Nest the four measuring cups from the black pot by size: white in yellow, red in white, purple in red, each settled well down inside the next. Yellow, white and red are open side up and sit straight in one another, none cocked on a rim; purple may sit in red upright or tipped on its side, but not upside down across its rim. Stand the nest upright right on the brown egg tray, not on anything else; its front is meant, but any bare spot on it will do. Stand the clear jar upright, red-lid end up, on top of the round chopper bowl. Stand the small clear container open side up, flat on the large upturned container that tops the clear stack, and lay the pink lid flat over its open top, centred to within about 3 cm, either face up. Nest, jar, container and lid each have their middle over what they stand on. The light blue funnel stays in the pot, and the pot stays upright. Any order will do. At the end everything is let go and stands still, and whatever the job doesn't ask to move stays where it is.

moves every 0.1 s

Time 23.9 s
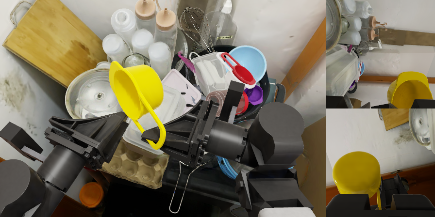C559 R490592293407504536495597478004 L480599304541506591506400504034

R501513510495503499496 L497509502492497507500
R501513510495503499496 L497506502494497506500
R501513510495503499496 L498504503495497504500
R501513511494503499495 L498506503496497504500
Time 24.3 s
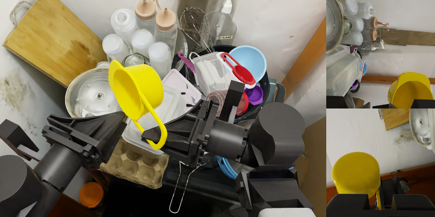C559 R490591293407504536495597478005 L479598304541510591509401507034

R501514511494503499495 L498507503496497503500
R501514511494503499495 L498507504497497503500
R501514511494503499495 L498507504497497503500
R501514511494503499495 L498507504497497503500
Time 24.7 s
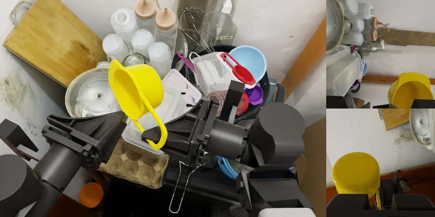C559 R490591293407504536495597478005 L479598304541510591509401507034

R501514511494503499495 L498507504497497503500
R501514511494503499495 L498507503497498502500
R501514510494503499495 L498507503498498502500
R501514510494503499495 L498507502498498502500
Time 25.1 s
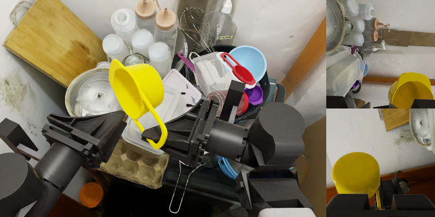C559 R490591293407504536495597478005 L479598304540511591510401508034

R501514509494503499495 L498507502498498502500
R501514509494502499495 L498506502
R501514509494502499495 L498506501
R501514509494502499495 L498506501
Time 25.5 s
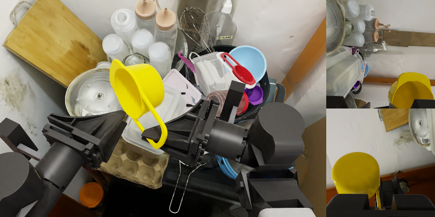C559 R490591294407504537495597477005 L480598304539512591511401508034

R501513509495502499495 L498505501
R501513509495502499495 L498505501
R501513509495502499495 L498504501
R501513509496502499495 L499504501
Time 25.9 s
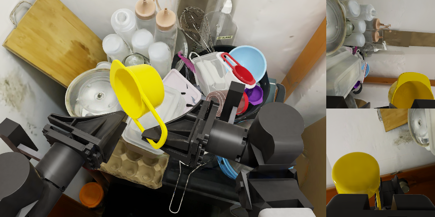C559 R490592294407504537495597476005 L479599304539512591511401509034

R501512509496502499495 L499504501
R501512509496502499495 L499503501
R501512508496502499495 L499503501
R501512508496502499495 L499503501
R500512508496502499495 L499508501
R501512508496502500495 L499513501
R501512508496502500495 L499521502
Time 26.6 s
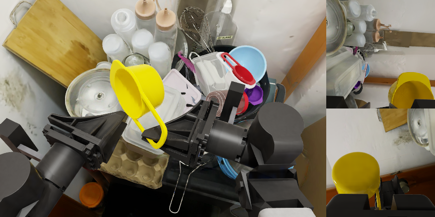C559 R490592294407505537495597476005 L479599304539513591511401509034

R501512508496502499495 L499527502
R501510508497502499495 L499526501
R500506505 L499525500
R500501503 L500522499
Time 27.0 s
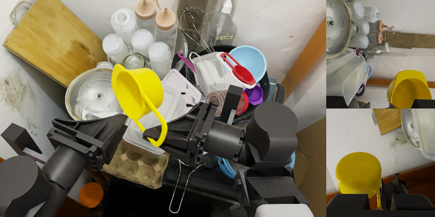C559 R490595296408507538495596471005 L479603305537512592511401509034

L501522499
L501524499
R500498499 L501523498497502500500
R500497499 L501525498496502500500
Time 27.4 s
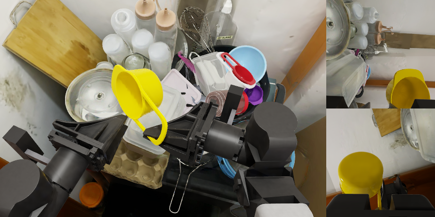C559 R490596296408507539495596472004 L479604305537509592510401506034

R500497498 L502528498496502501500
R500497498 L502529497495503501500
R500497498 L502528497495502501500
R500497498 L502528497494502501500
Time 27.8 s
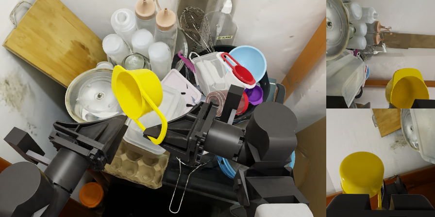C559 R490596296409507540495596472003 L479604306537507593509401504034

R500497498 L503527497494503502500
R500497498 L501527497493502502500
R500497497 L501527497493502502500
R500497498 L502527497493502502500
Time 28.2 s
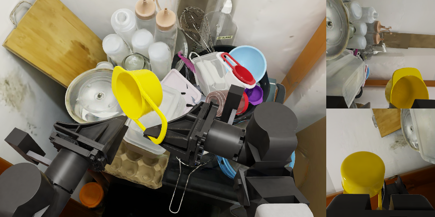C559 R490596297409508540495596471003 L479605305538506592509400503034

R499497498 L502526497493502502500
R499495496502498501498 L500527500492500503500
R499492495504498501498 L498529501490499504500
R499492495504498501498 L497525502491498503500
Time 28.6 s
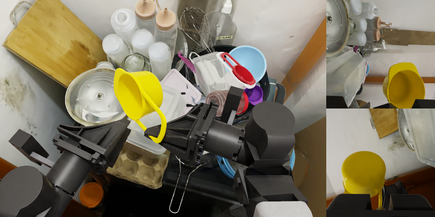C559 R490597297409508540495595470003 L480607304540506591508400503034

R499492495504498501498 L498519501493499503500
R499492495504498501498 L498516501494499502500
R499494496503498500498 L498511501496499502500
R499495497 L498506501
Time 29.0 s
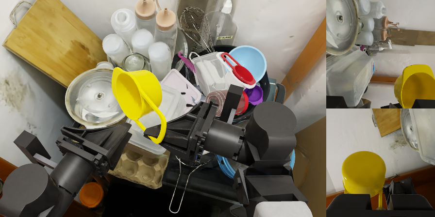C559 R490596297408507539495596472003 L480611304540512591510401509034

R499496498 L498502501
R500496499
R500497499
R500497499
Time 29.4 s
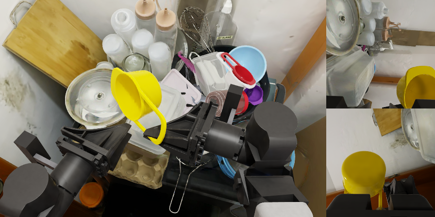C559 R490596296408507539495596472002 L480611304540513591510401509034

hold
hold
hold
hold
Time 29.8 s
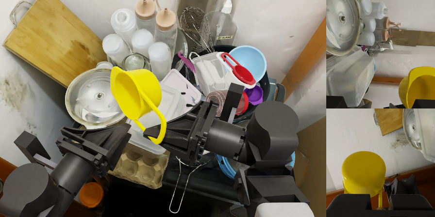C559 R490595296408506539496596473002 L480611304540513591510401509034

hold
hold
hold
hold
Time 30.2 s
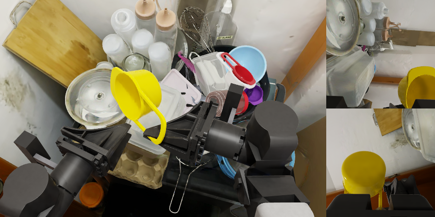C559 R490595296408507538496596473002 L480611304540513591511401509034

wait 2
L499498497500499500500
L498498494500498501500
L496498489499497502500
L494499486498495503500
L495498486496494503500
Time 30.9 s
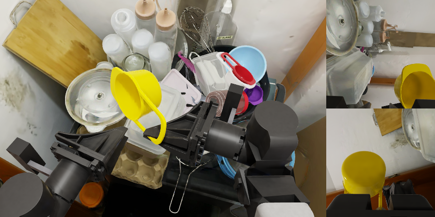C559 R490595296408507538496596473002 L479609301537511592511401508034

L495496489495493504500
L495487496494491505500
L494476501495489505500
L494471503496488506500
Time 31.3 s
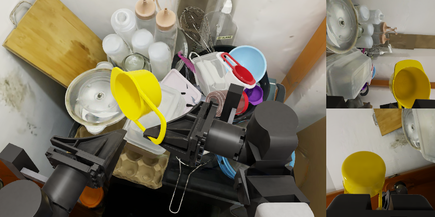C559 R490595296408507538496596473002 L479604299532515594514402511034

L494474504495487506500
L493483504495489505500
L492489503496490504500
L491496502496492503500
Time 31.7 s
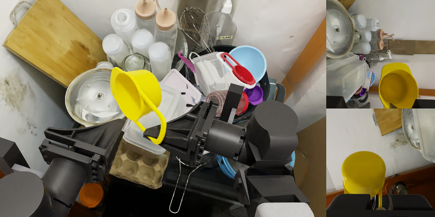C559 R490595296408507538496596473002 L479598300523519596519403515034

L494497500497495501500
L496495499499497500500
L498493498
L499492498
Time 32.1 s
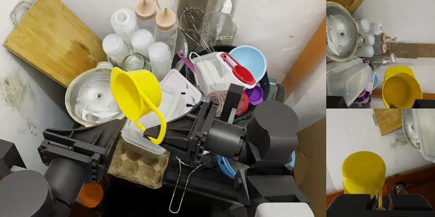C559 R490595296408507538496596473002 L477600300519521596520404517034

L500492498
L500492499
L500494499
L500497499
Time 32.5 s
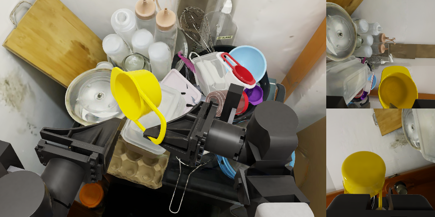C559 R490595296408507538496596473002 L477598300519520596519403517034

hold
hold
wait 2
L501500502
L501500504499499500500
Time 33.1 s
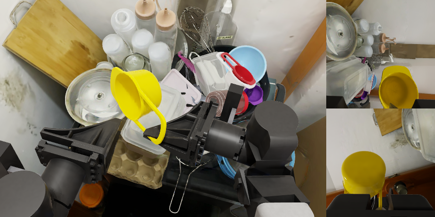C559 R490595296408507538496596473002 L477598300519521596519403517034

L502499507499497500500
L503498510499496500500
L504499511499496500500
L502498512500495500500
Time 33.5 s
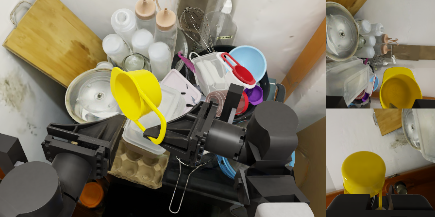C559 R490595296408507538496596473002 L479599302516524596520404521034

L501497512501496499500
L501495513502498499500
L501494514503499498500
L502491514504500497500
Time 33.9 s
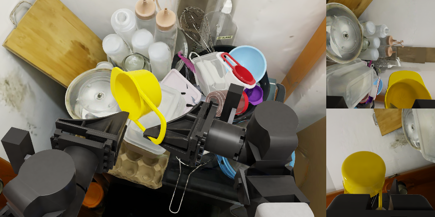C559 R490595296408507538496596473002 L479602306513528595521405525034

L503491514504501497500
L505492513504501497500
L505491509504502498500
L505492508504502498500
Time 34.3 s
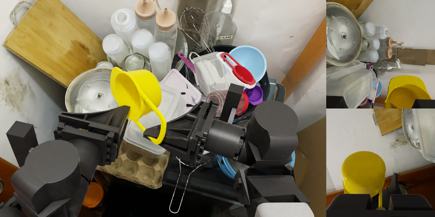C559 R490595296408507538496596473002 L480602309512528595520405525034

L503493509504502498500
L503494509504501498500
L503495509504502499500
L504496508504502499500
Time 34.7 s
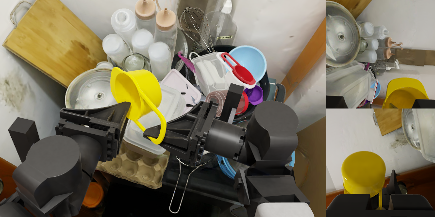C559 R490595296408507538496596473002 L480602311512526596519405524034

L503497506503502499500
L503498504503502499500
L502498503
L501499503
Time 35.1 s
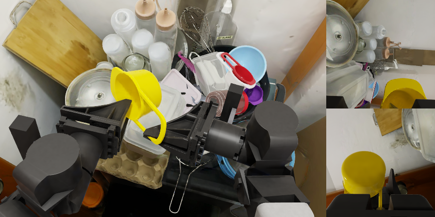C559 R490595296408507538496596473002 L480601312513525596518404523034

L501500502
L501501502
L501502502
L501504501
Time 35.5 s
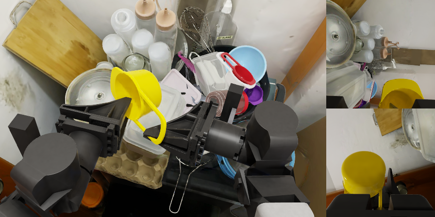C559 R490595296408507538496596473002 L480600312514523596518404520034

L501504500
L501503500
hold
hold
hold
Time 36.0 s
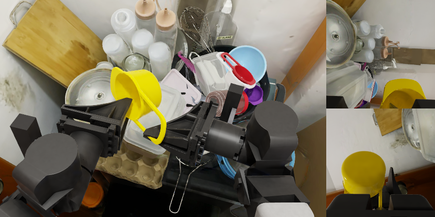C559 R490595296408507538496596473002 L481601312514523596518404520034

L500500500499500501465
L500501500499500501465
L500500499499500500478
L500501499499500500495
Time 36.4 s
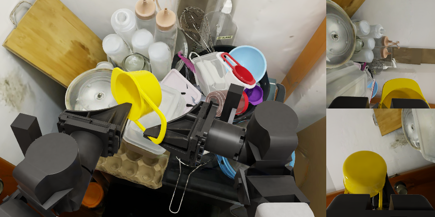C559 R490595296408507539496596472003 L481601312514523596519404520004

L499501499499499500495
L499501499499499500495
hold
hold
L498501500
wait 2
R500500500500500500519
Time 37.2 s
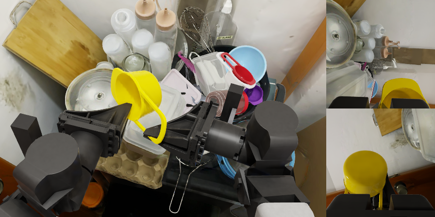C559 R490595296408507539496596472003 L481601312514524596518404521004

R500500500500500500519
R499500500500500500517
L499496501
L499496501
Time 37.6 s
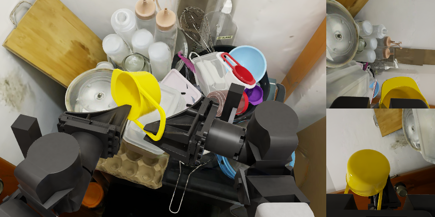C559 R490595296408507539496596473022 L480602312514525596518404522003

L500496501
R503501500 L500496501
R506501501 L500496501
R513501500 L500496501
R520502499 L501497501
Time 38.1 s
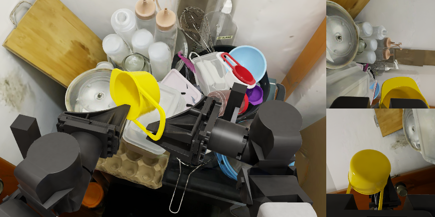C559 R492595297408506539495596474022 L480602312512525596519404522003

R527503500499501500500 L502497500
R531504499 L502496500
R530506521496509497516 L502496500
R527507542494517494516 L502496500
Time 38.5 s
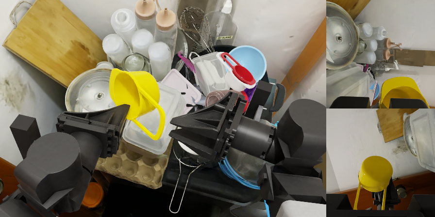C559 R502593300411506545495597477035 L480602312512525596519404522003

R527514563491525489508 L505500496497501500497
R531526577487531486500 L506504492493501501497
R539540579482534483500 L507512479484499505497
R545550576479535480500 L503522469476496509497
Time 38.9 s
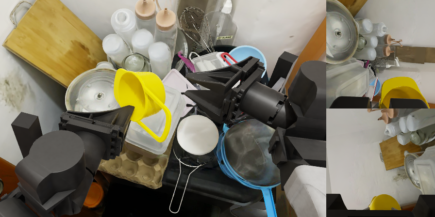C559 R510592321427517567502597477038 L483600309514530594521406527003

R551557567477535477500 L492527459473494515497
R555560558477534475500 L478531455472491520497
R560564546475532472500 L464536454474490526497
R564567537474531470500 L457538455476490530497
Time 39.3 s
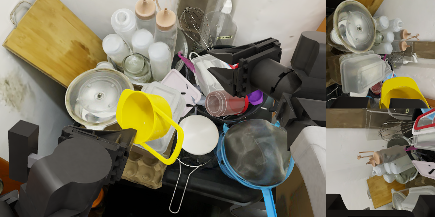C559 R524599341458539582514592463038 L483602297507551586533418546003

R569569524471529468500 L453544461477490534497
R571570514470527467500 L452547466477491535497
R572570501468524467500 L453555476478492536497
R571568491467522467500 L455559482478494536497
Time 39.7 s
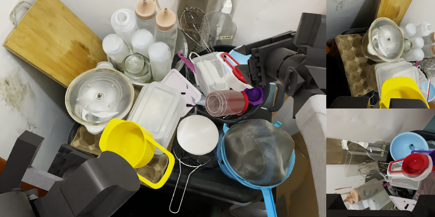C559 R542609350495560580529577443038 L474614289484567573552443563003

R559569487469517473500 L456562485478496534497
R547568487473513479500 L455566486476498534497
R531565489479508487500 L458561491479499528497
R520560493484505493500 L466554496483500521497
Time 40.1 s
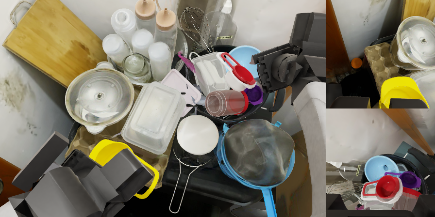C559 R554621350516571568535561428038 L462632286460573556562477575003

R513548495488503496500 L477546505490501512497
R509542496490502498500 L486542514495502506497
R507535496492502499500 L493537520499503502497
R506532495493501499500 L497534524
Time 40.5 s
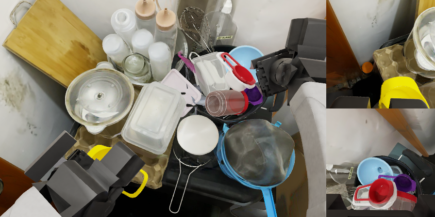C559 R555626350518573566535558426038 L456644290453573550563487577003

R505530494493501499500 L501528522500503499497
R505528494493501500500 L502523520500503499497
R505525495493502500500 L503517514
R505525495493502500500 L501514508
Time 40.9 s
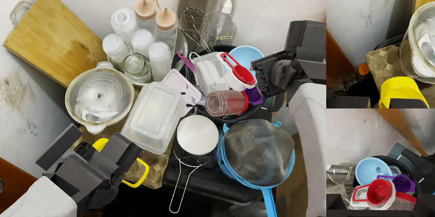C559 R556627350519573565535557426038 L456649296454572552564486575003

R505524495493501500500 L500512502
R503520495494501500500 L499511498
R501512495496500500500 L498511495
R499504496 L497511494497500500497
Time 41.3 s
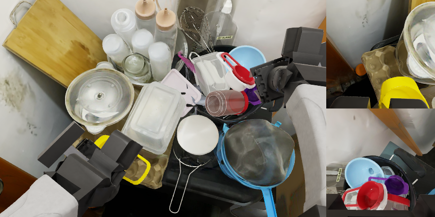C559 R557633349520577561534553423038 L457649298456572554565484575003

R499499497 L496511493497500500497
R499498498 L496511493496500500497
R499497498 L497508494497500500497
R499497499 L499504497
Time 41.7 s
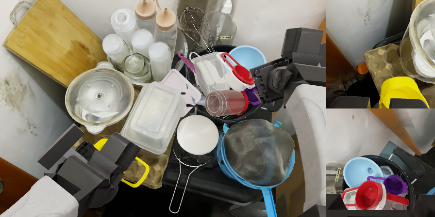C559 R557634349519577561535553422038 L456652297456573552565486575003

R499497499 L500502498
R499497500
R499496500
R499496500
R499496500
R499497500
R499497500
R499497500
R499497500
R499497500
R499497500
R500496501
R500496501
R500496501
R500496501
R500496501
R500496501
